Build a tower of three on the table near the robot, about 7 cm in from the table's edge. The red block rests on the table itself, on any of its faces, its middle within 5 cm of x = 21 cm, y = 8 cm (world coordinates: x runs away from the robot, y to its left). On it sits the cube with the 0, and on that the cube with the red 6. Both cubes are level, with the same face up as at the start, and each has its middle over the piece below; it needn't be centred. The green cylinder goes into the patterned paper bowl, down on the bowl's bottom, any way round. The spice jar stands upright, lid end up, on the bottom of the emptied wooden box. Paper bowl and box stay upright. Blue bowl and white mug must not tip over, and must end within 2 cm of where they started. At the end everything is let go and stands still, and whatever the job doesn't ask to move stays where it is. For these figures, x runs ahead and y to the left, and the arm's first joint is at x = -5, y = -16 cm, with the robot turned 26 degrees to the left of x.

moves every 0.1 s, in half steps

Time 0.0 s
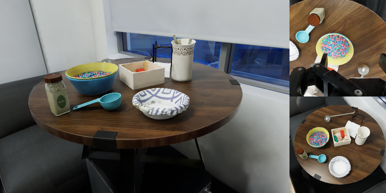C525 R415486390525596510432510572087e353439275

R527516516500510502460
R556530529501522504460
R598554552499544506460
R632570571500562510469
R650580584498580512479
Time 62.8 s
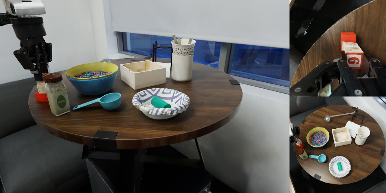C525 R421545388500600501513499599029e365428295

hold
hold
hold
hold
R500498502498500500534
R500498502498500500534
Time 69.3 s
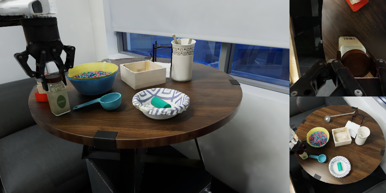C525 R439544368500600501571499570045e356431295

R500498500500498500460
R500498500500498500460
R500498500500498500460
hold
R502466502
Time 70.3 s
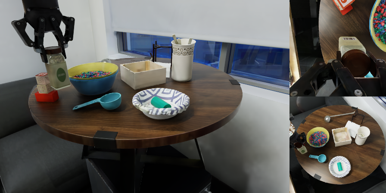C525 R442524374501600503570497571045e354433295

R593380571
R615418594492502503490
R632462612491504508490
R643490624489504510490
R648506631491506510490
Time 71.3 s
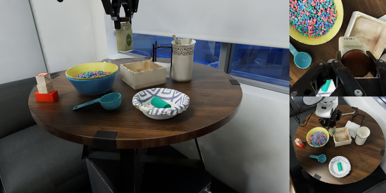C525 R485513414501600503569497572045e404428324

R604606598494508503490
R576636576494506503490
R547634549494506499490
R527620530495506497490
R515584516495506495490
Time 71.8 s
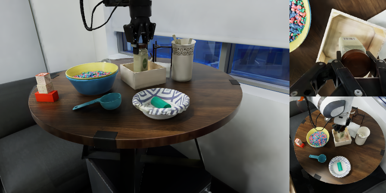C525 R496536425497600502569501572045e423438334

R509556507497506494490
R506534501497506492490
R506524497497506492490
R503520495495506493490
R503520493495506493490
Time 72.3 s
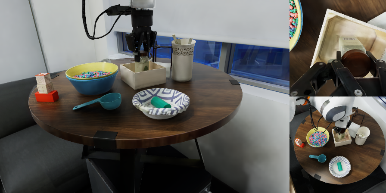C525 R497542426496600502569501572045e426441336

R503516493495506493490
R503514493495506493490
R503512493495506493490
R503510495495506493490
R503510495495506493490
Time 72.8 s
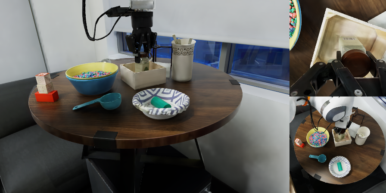C525 R497543426497600502570500572045e426441336

R501508494497506494490
R501508494497504496490
R501508492
R501508492
R500508490
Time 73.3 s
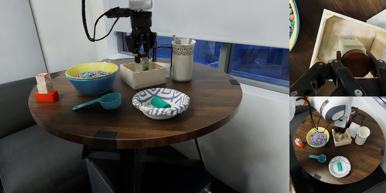C525 R497543427500600501571500570045e425441337

R501508492
R501508492
R501508492
R501508492
R499508492498500500525
R499506492498500500525
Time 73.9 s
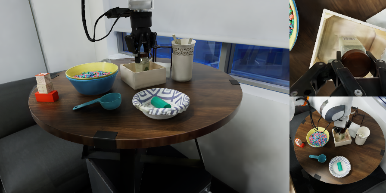C525 R497543426500600501571499570048e425440337

R499502492498500500525
R499494496498500500519
R498478502500498500509
R497466507
R497430507
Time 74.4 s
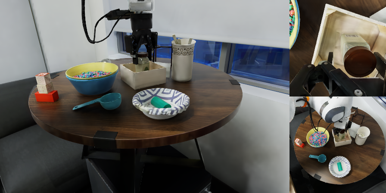C525 R498544425500600500572500570069e425440336

R495394507
R483354495
R469328485
R445346465501498506500
R427374450501496508500
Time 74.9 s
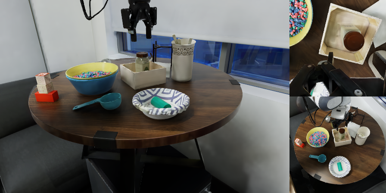C525 R497521422504600499573498569069e418435332

R436424458501494508500
R452462470501494508500
R467486483502494510500
R476496492502494510500
R481496497504494510500
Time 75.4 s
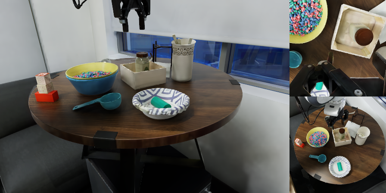C525 R492516417503600499573498568069e411431328

R484490501504492510500
R486488502503494508500
R488488502501496504500
R492490503
R494492503
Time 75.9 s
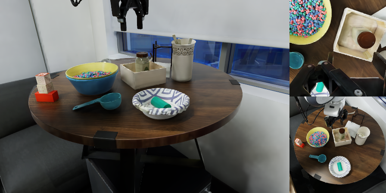C525 R490514417500600500571500570069e410431328

R499496504
hold
R504500501
R504502501
R505502503
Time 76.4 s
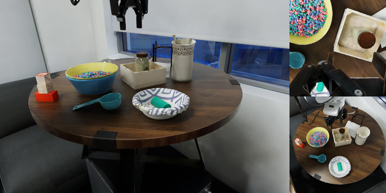C525 R489514417500600500571500570069e410431327

R503502504
R503502504
R503502504
R503504504
R503504504
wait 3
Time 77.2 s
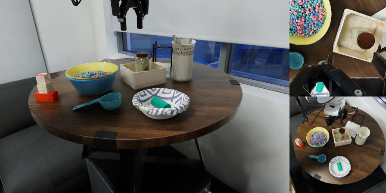C525 R490514418500600500571500570069e411431328

hold
hold
hold
hold
hold
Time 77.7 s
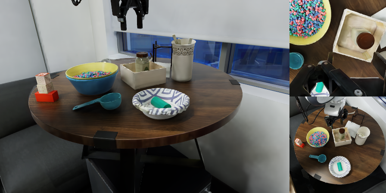C525 R490514418500600500571500570069e411431328

hold
hold
hold
hold
hold
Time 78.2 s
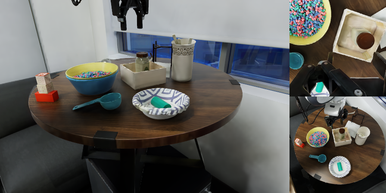C525 R490514418500600500571500570069e411431328

hold
hold
hold
hold
hold
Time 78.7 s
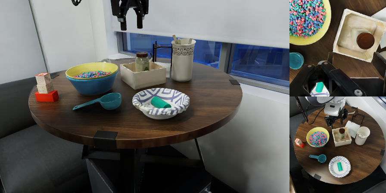C525 R490514418500600500571500570069e411431328

done
